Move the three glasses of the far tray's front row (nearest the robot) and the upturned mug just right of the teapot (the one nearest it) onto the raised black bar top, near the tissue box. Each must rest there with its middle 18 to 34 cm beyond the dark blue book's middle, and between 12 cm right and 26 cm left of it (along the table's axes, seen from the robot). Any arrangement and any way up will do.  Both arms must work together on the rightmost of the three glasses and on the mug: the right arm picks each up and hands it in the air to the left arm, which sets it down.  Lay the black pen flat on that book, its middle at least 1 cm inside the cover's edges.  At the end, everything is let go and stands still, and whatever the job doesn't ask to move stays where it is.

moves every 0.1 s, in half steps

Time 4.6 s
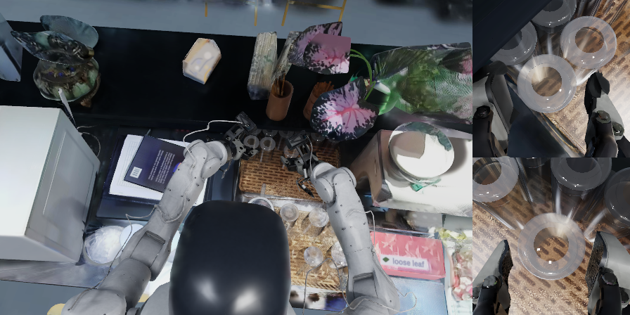C565 R552788391459558570586500550072e591755271 L518789402564557551562501421066e442752297

R500502504500502500460 L502502504499500502460
R500502500500500500460 L499500502499500502460
R500500500500500500460 L500500500500500500460
R500500500500500500460 L500500500500500500460
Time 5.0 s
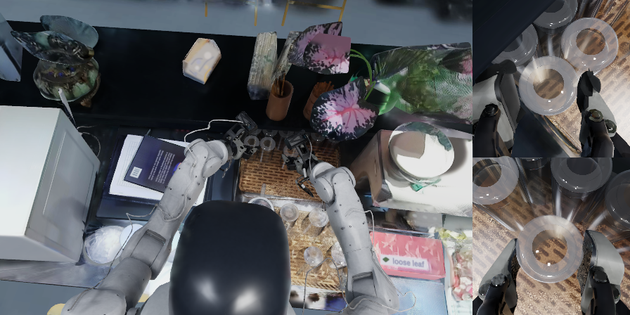C565 R552788391459558570586500550055e590755271 L518789403564558551562501421052e442751298

R502500501500500500460 L500502500500500500460
R502500501500500500460 L500502500500500500460
R502492494 L498496492
R500484486 L494490484
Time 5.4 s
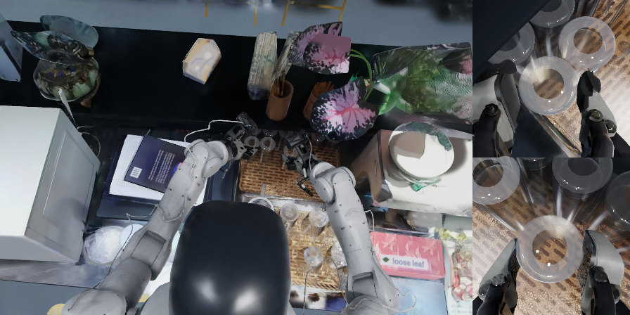C565 R552787391459558570586500551055e591755271 L519788401564558551561501421052e442752297

R497466479 L491472473
R497450475 L488460466
R493426474 L489434465
R491412473 L488416466
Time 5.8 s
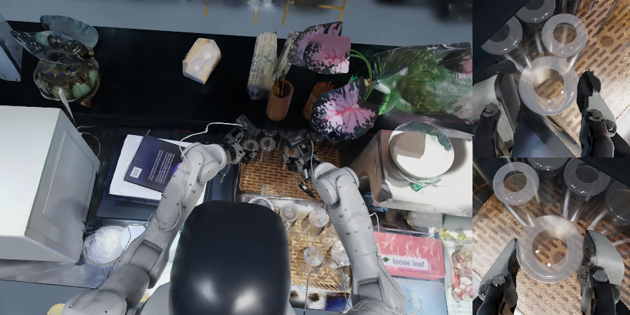C565 R550776385459559570586500551055e594754269 L517779394563559550561501421052e440756293

R488404478 L488398478
R487402482 L488394485
R489412488 L491404492
R489426491 L496416495
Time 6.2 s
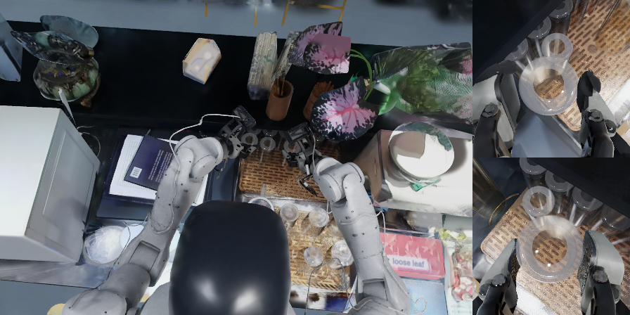C565 R548759382459559570586500551055e596752270 L515761391563559550562501421052e441755294

R496458495 L499452497
R500482500 L500478500
R503496499 L500496500
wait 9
R477490499500494500490 L489478510500496500490
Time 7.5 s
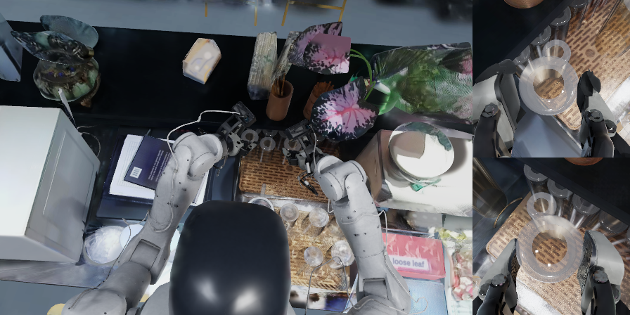C565 R547755381459558570586500551055e596750272 L514757391563558551562501422052e441753296

R456480498500486500490 L479458518500490500490
R437472498502480501490 L473438528501488498490
R433472500500480500490 L472436529501488498490
R441474500500482500490 L474446526503490499490
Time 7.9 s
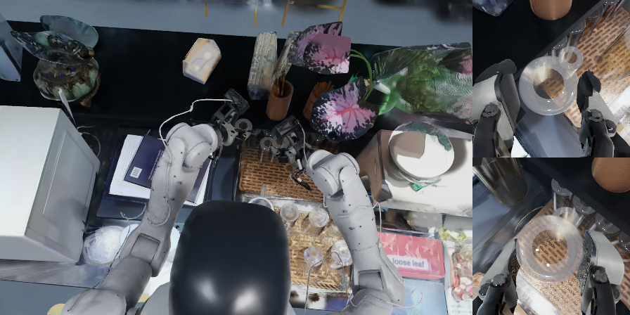C565 R537751381451558565580500560055e593749276 L509748395560558555568500426052e442751299

R441472500500482500490 L473456530503492499490e482474531
R436472499500480500490 L468460539500490500490e477468535
R433470500502478501490 L461464546501488503490
R433472504500478500490 L465476551502490501490
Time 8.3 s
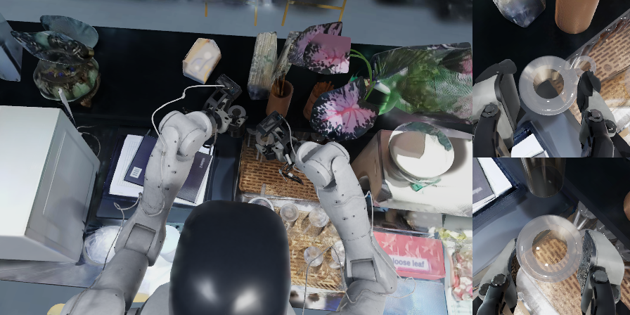C565 R524744381441558557569500572055e588746285 L503738403556557560573500431052e439744305

R432472509500476500490 L461486561502492501490
R434472510500476500490e481464545 L461492561499492502490
R441476514500480500490e482460543 L460496562499492502490
R445476519501480498490 L461500565500492500490e479462529
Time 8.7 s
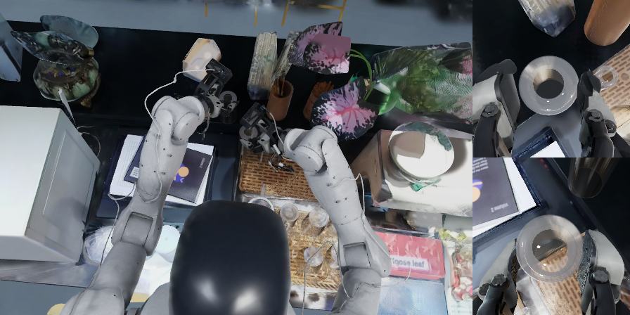C565 R511739384433558546557500582055e583740293 L496737415553557562576500435052e438738310

R443478518500480500490 L460504567500492500490e480460528
R450482515500482500490 L458504566501492503490
R459486512500484500490 L462504563501492503490
R467488510500488500490 L463504557499492502490
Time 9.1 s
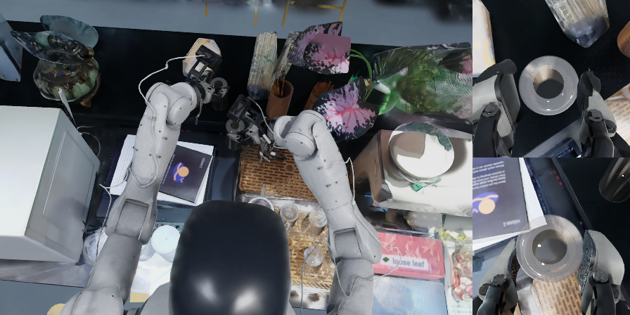C565 R503736387428558539547500588055e577735299 L490738426550557565579501439052e436731315

R481492507500494500490e496476514 L476502534
R492498502e507482507 L479506529
L481508530502496501490
L477512528
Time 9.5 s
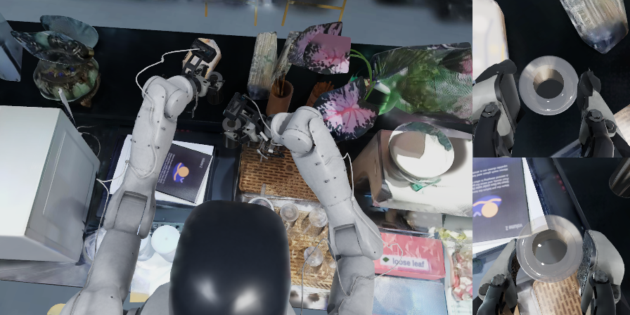C565 R500734387427558537545500589055e577732301 L486739433548557566581500441052e436726318

L483508522
L488506516
L491508511
L492510509
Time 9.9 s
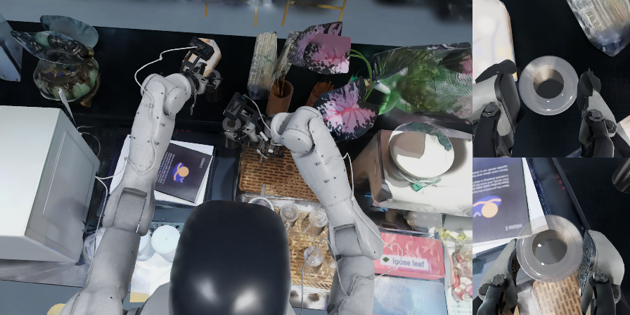C565 R500735388427558537545500589055e577732301 L484740436548557567581500442052e436724318

L490512508
Re509490501 L490512508500498500490
Re509488501 L494508506
L496508502
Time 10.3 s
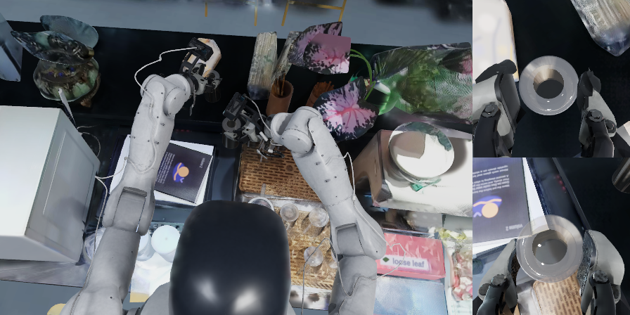C565 R500735387427558536545500589055e578731301 L484742437548557567581500442052e436723319

L496512502
L494510501
L496506500
L496504500
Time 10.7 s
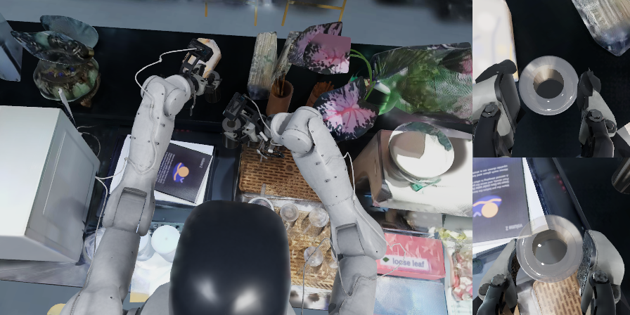C565 R500735387427558536545500589055e578731301 L484743437548557567581500442052e436724318

L496504502
L494504501
L494504501
L496504500
L496504500
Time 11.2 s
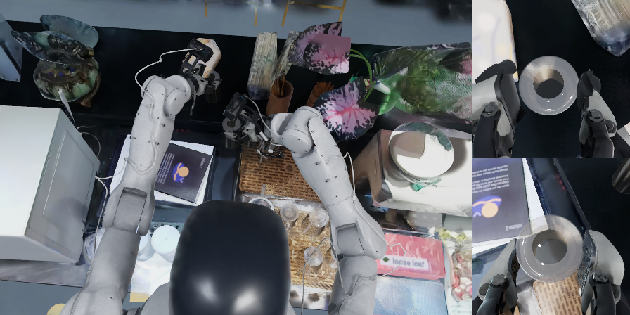C565 R500735387427558536545500589055e578731301 L484743437548557567581500442052e436724318

L494504501
L494504501
L494504501
L494504501
L494504501
L494504501
L494504501
L494504501
L497502501
hold
